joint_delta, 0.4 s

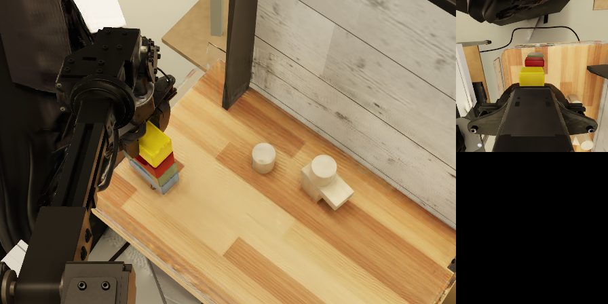R joints 38 4 20 3 66 -51, 240 177 127, -1 1 -100, 100 -6 -1, 29. Camera 58 -83 770, 32 25 -91, 62 -78 0

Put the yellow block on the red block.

R510517496495491512489
